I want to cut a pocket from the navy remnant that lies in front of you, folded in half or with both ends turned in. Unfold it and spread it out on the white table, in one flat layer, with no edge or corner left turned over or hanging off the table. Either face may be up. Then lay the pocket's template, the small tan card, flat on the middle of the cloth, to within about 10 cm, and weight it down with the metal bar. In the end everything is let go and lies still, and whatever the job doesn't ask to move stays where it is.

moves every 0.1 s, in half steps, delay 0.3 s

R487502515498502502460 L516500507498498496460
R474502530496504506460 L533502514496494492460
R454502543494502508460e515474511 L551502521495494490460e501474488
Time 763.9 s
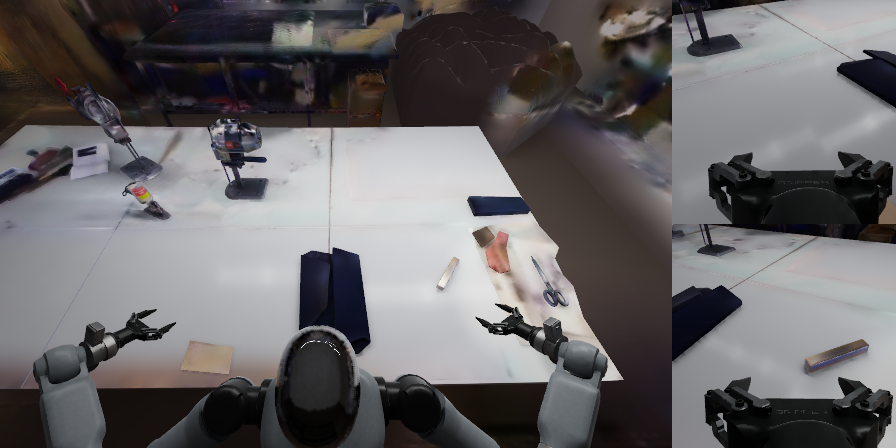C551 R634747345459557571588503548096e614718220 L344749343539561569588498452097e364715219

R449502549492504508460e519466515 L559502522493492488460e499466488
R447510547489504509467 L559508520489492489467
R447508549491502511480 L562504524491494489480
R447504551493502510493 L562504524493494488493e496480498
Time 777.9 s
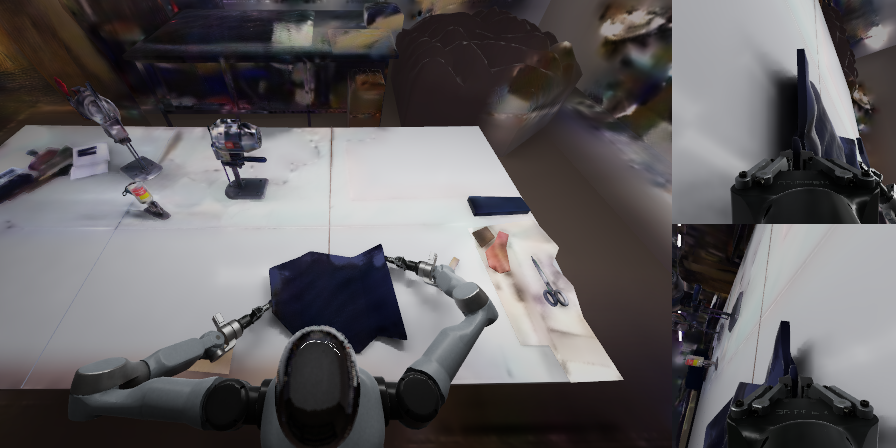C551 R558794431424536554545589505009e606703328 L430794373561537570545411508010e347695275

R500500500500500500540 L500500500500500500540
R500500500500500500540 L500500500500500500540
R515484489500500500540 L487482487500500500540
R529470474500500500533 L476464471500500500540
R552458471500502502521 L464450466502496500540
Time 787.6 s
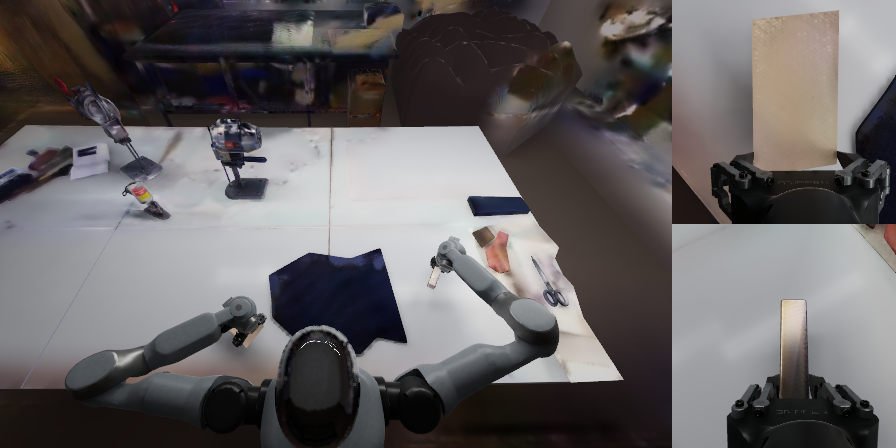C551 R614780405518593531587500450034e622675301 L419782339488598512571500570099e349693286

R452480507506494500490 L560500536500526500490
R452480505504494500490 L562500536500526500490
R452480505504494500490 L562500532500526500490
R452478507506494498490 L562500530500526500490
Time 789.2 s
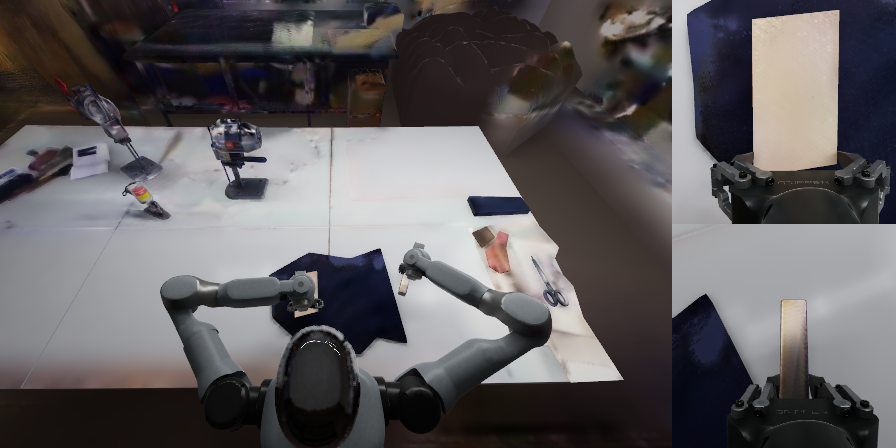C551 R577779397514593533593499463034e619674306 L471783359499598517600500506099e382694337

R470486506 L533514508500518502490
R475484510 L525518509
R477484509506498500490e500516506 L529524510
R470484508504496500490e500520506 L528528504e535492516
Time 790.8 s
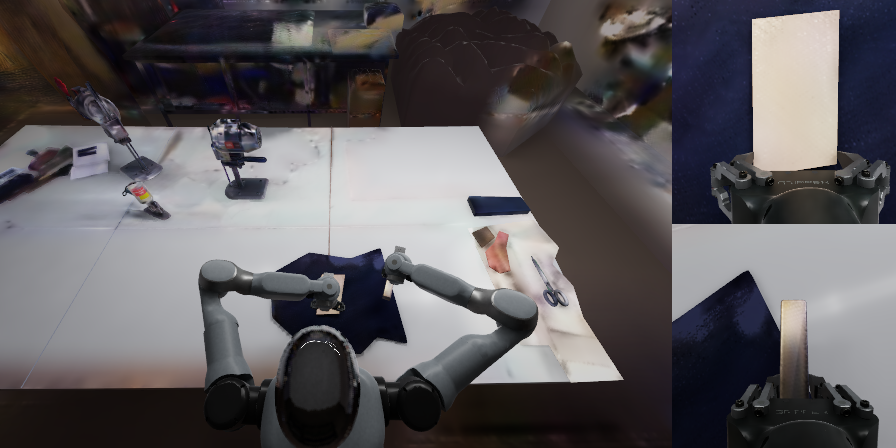C551 R560779394512593534595500468034e618680312 L491795363502598517599500488099e402693348

R503484512e504510496
R505484512
R507486512
R505488510
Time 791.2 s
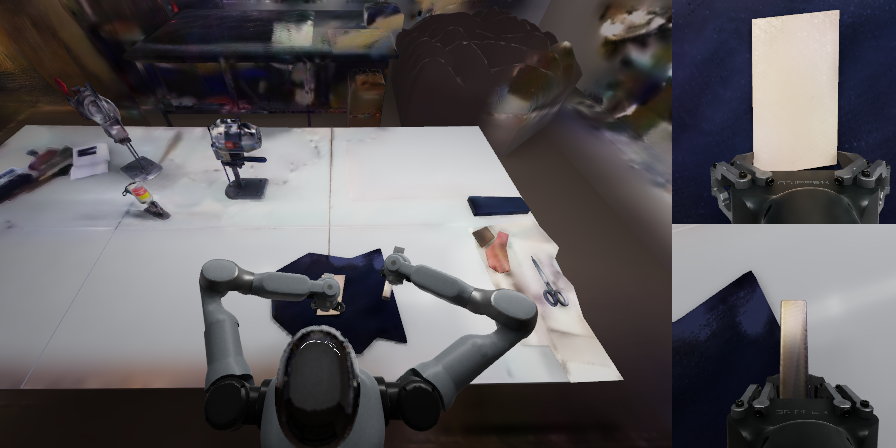C551 R560779394511593535595500469034e618681312 L491796363502599517599500488099e403692349

R502492506
R502494504
hold
hold
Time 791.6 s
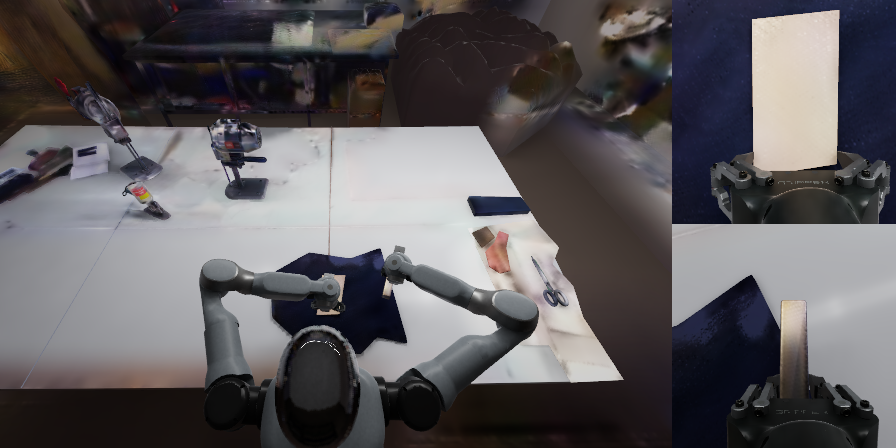C551 R560777395511593536595501468034e618681312 L491796363502599517599500488099e403692349

hold
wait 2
R486500499 L500500500500500500514
R472500496500496500490
R445502489498492500490 L500486498
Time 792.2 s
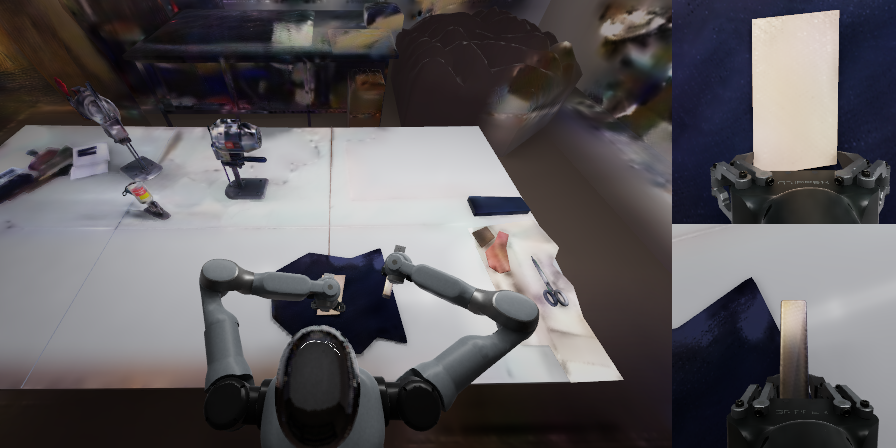C551 R560777395511592537595501468034e618681312 L491796363502599517599500488099e403692349

R429504484498492500490 L500470494
R429502486500492500490 L488450495502500496500
R437502486500492500490e478512533 L474438496504500494500
R451504489e483516525 L474448496
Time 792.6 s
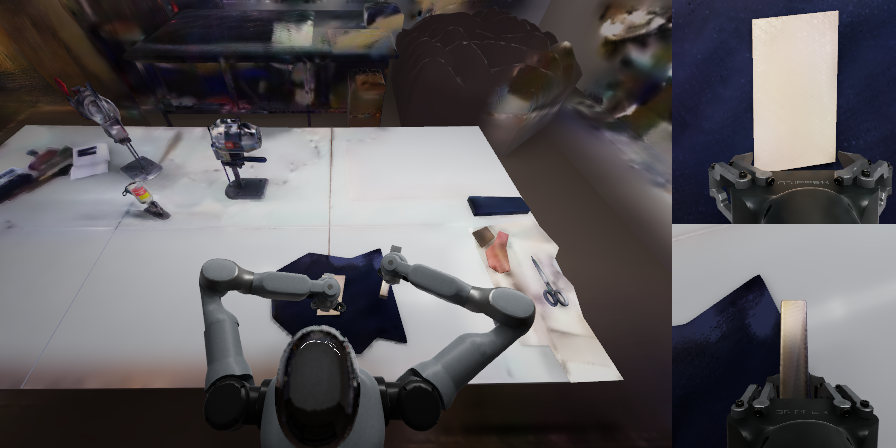C551 R553777394511592537595501470034e616681316 L491793362502599517599500488101e401691348

R443504487498494500490 L466460494504500492500
R433502486498492500490 L448468497505500486500
R423502485500490502490 L438468500507500484500
R427504482500492500490 L442468497507500486500
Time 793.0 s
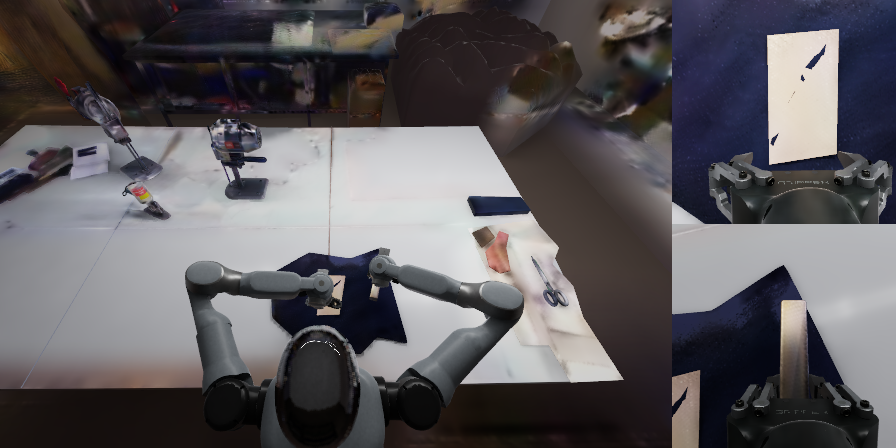C551 R543777392510592537596500473034e611682322 L485783361506598519599496489101e390689342

R429504480498492500490 L440470500505500486500e415490419
R427504482498490500490 L442470501505500486500
R427502484500492500490e458514541 L436472502505498488500
R427504482500492500490e456516541 L440474500505500486500
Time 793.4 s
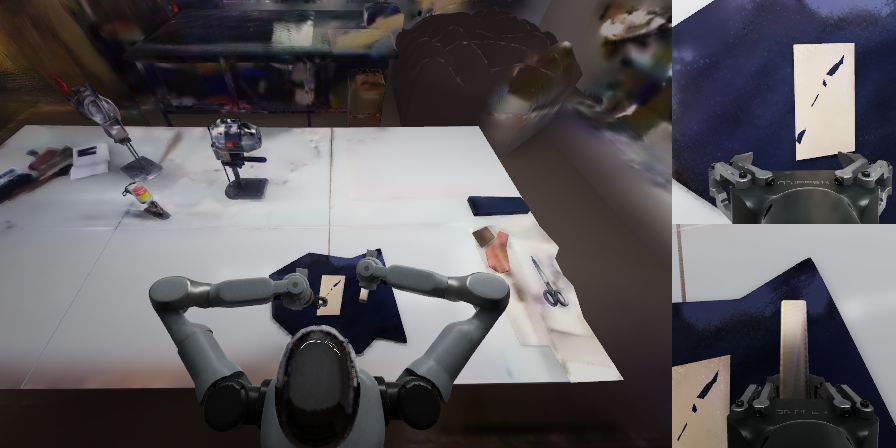C551 R527777390507592537598501479034e603682330 L471776362519595524598484489101e369689324

R427506482500492500490 L440472502507500486500
R429506482498492500490 L438470504507498486500
R429512484498492500490 L442470503505498486500
R431518484500492500490 L442472503505498488500
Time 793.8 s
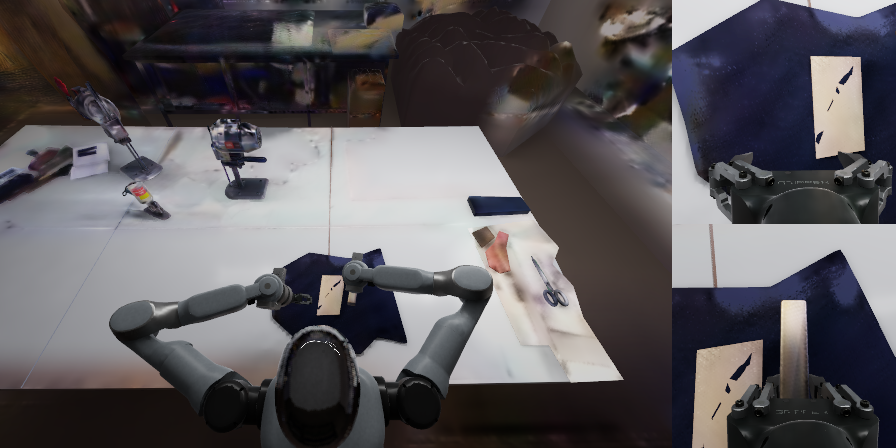C551 R515777387506592538598501483034e596683337 L459771363527592527596475488101e357689306

R435528484500492500490 L466484504506500494500
R443534485498494498490 L490494503
R463526490
R475530491e477522513
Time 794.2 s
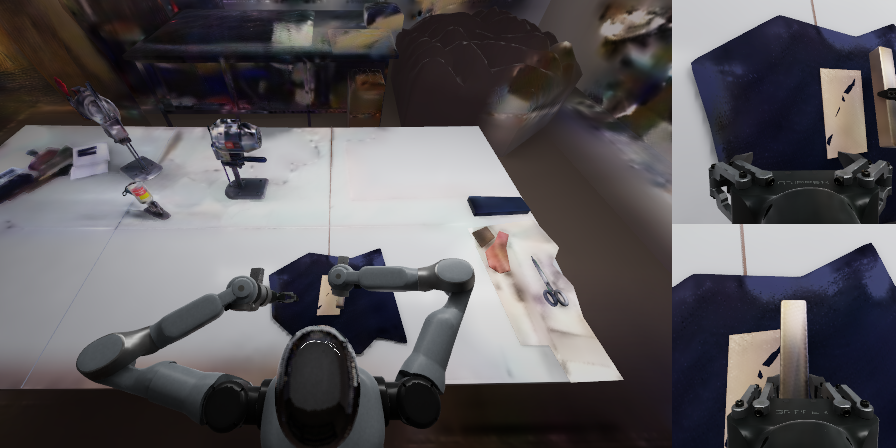C551 R502780385504592538599501487034e587685343 L449766364534589531594468488101e350692289

R482534493e481524511
R477534487
R479526489
R488520493
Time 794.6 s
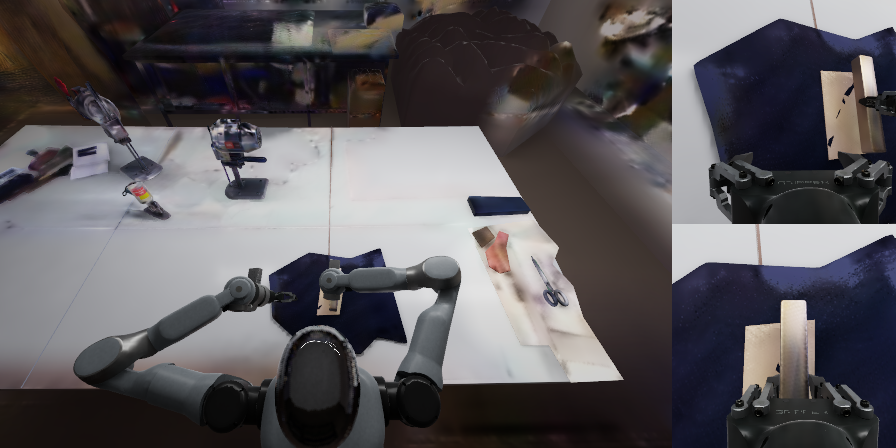C551 R497785384504592538599500488034e580688347 L449766363535588531594468488101e349692288

R492518492
R492518492
R492518492
R492518492
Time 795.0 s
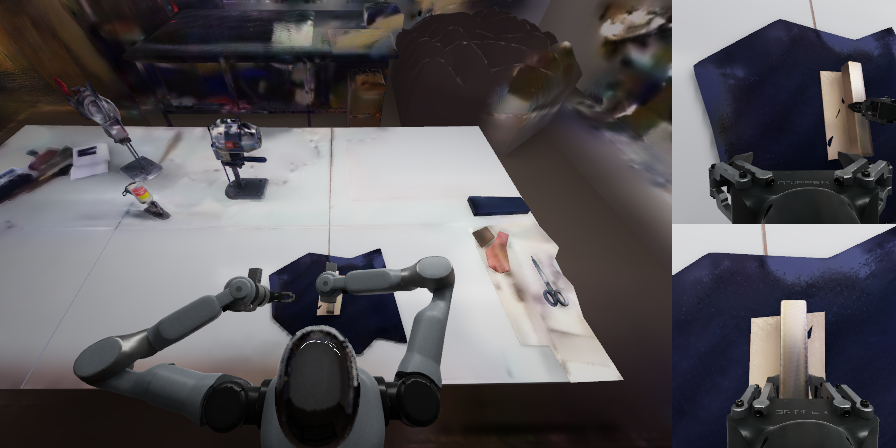C551 R494788384504592538599500488034e577691348 L449766363535588531594468487101e349692288

R494516492
R492516492 Le500488502
R492514492 Le500488502
R494510494
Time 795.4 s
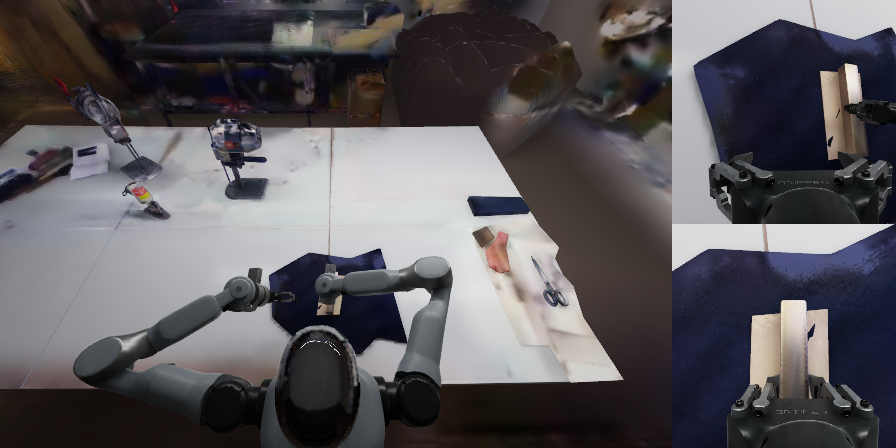C551 R494791383504592538599500488034e577692349 L449766363535588531594468487101e349692288

R496508494e494492502
R496506494e494492502
R498504492
R498504492
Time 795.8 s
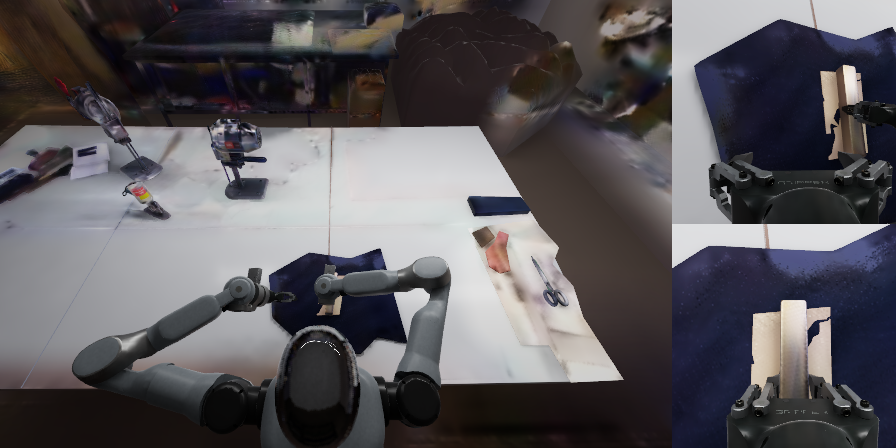C551 R493792384504592538599500488034e576692349 L449766363535588531594468488101e349691288

R498504492
R498504494
R498504494
R498504496
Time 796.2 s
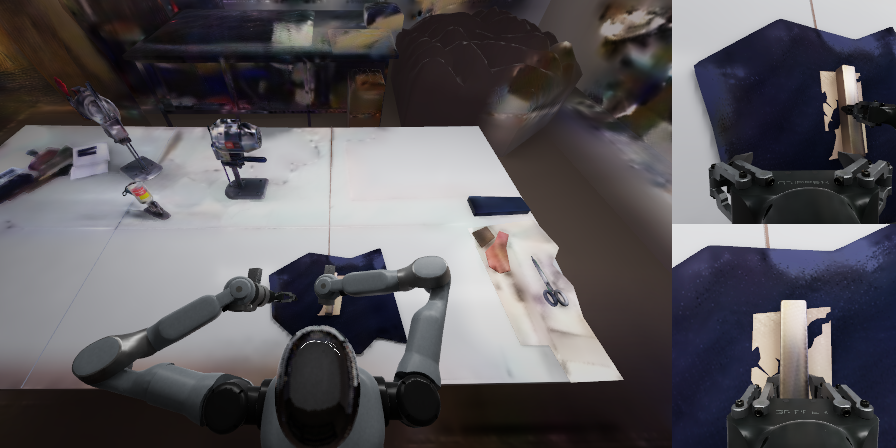C551 R493792383504592538599500488034e575692349 L449766363535588531594468488101e349691288

R498502496
R500502496
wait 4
R500502500500500500528
R500502500500500500528
R502490494500500500525
R501478490500500500508
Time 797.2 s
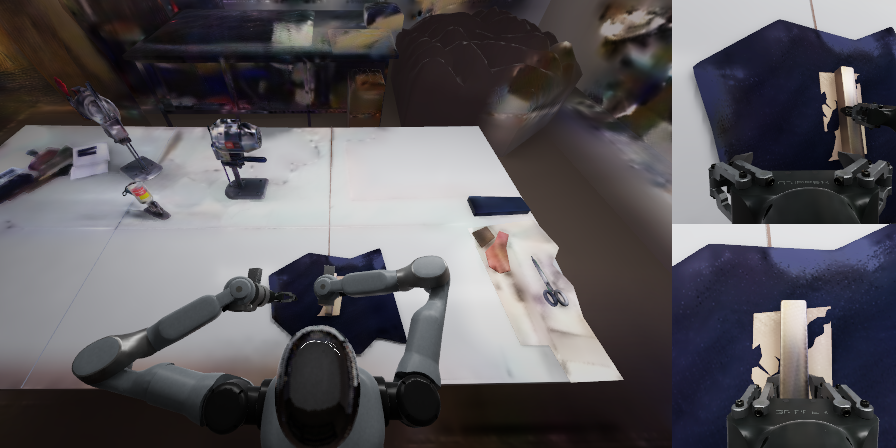C551 R492792383504592538599500489045e575691349 L449766363535588531594468488101e349691288

R505452484
R511434481
R517424489
R526424494
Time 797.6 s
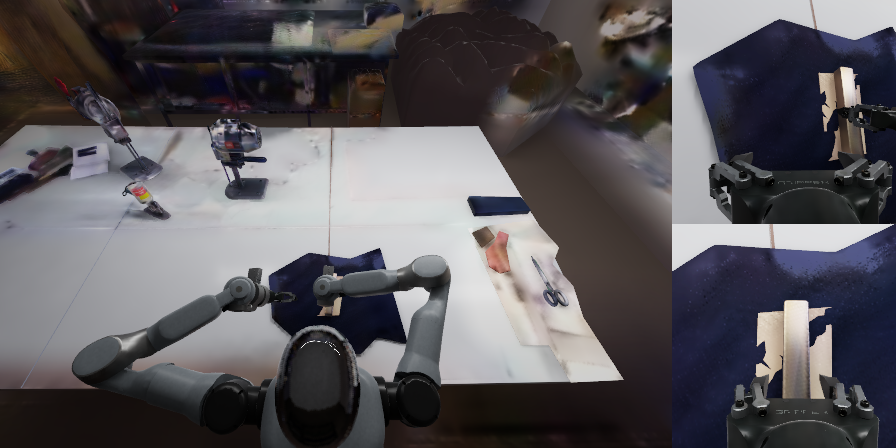C551 R492787380504593538599500489061e576688348 L449766363535588531594468488101e349691288

R532428502
R532434504
R522462505
R510488503
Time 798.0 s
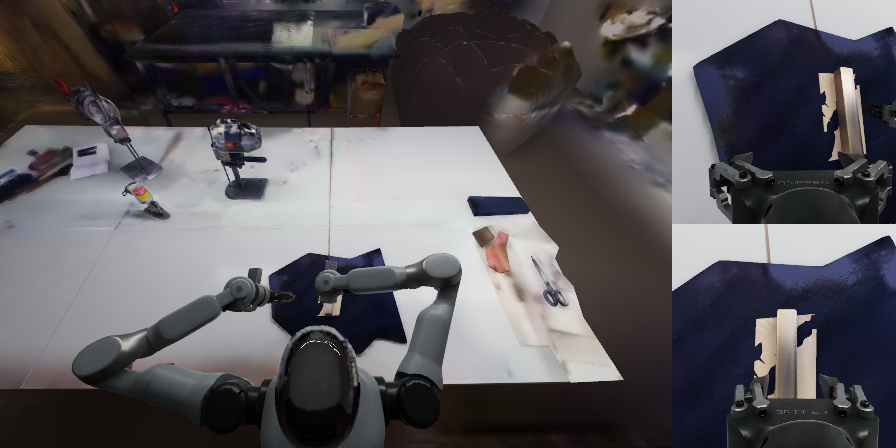C551 R496770378504592538599500489061e581681345 L449766363535588531594468488101e349691288

R508502500
R508502502
R508502502
R506502502
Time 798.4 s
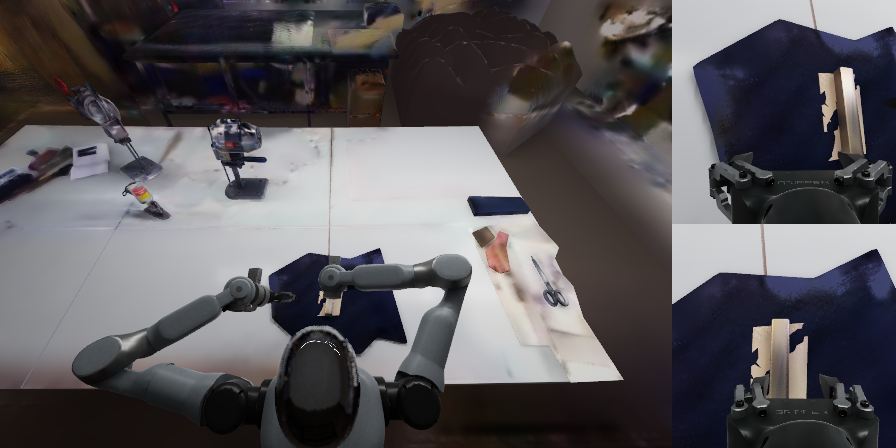C551 R497766378503592538599501489061e584679344 L449766363535588531594468488101e349691288

R504502502
R504502502
hold
hold
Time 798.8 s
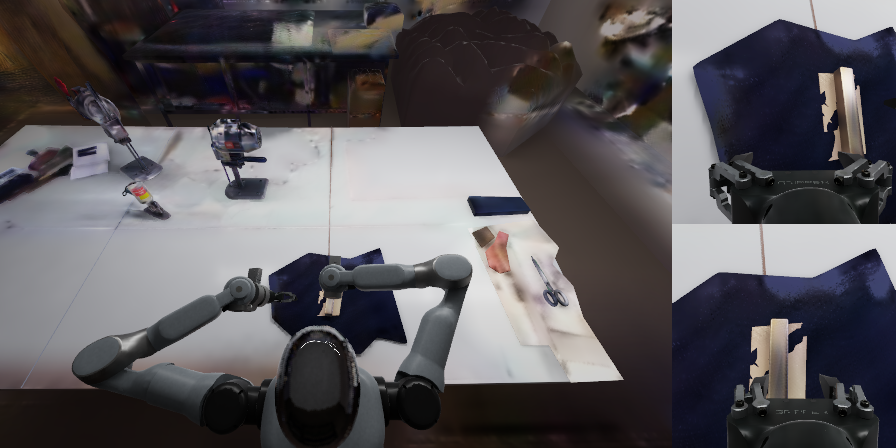C551 R498766379504592538599501489061e584679343 L449766363535588531594468488101e349691288

hold
hold
hold
hold
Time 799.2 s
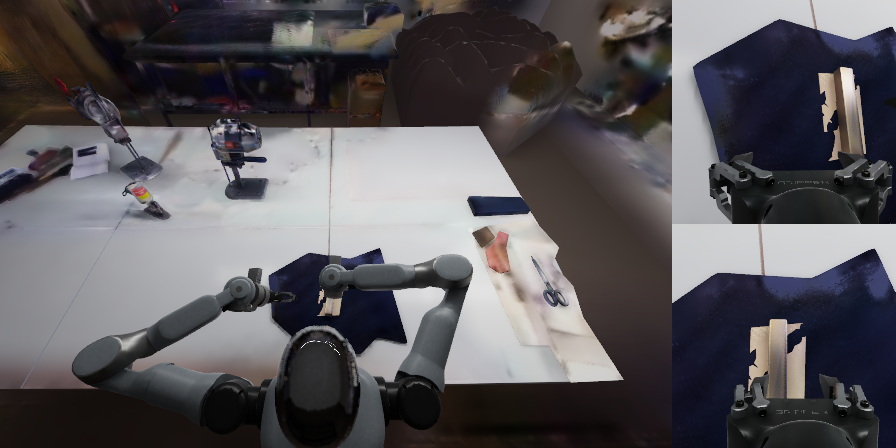C551 R498767379504592538599501489061e584679343 L449766363535588531594468488101e349691288

hold
hold
hold
hold
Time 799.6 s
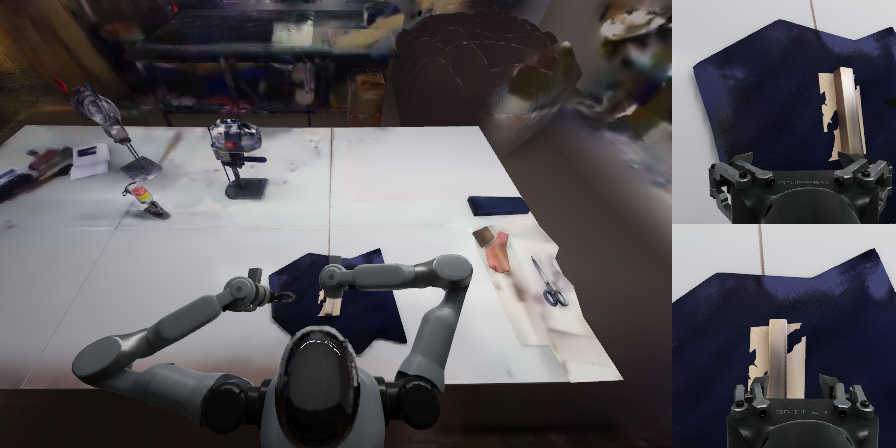C551 R498767379504592538599501489061e584679343 L449766363535588531594468488101e349691288

hold
hold
hold
hold
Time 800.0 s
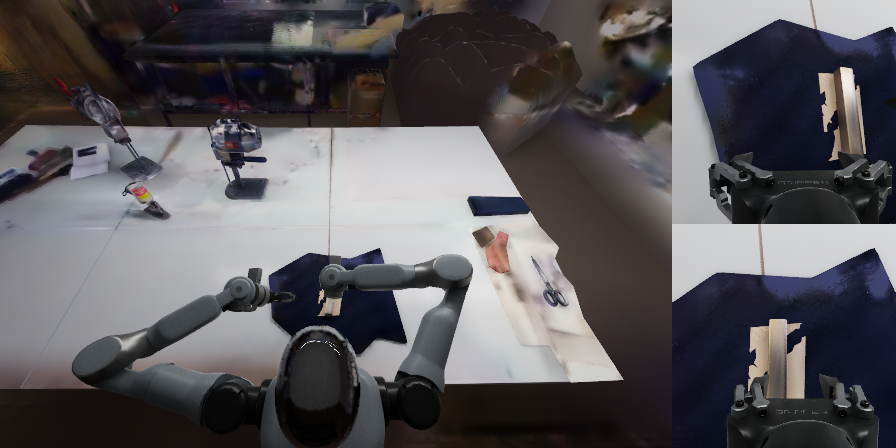C551 R498767379504592538599501489061e584679343 L449766363535588531594468488101e349691288

done
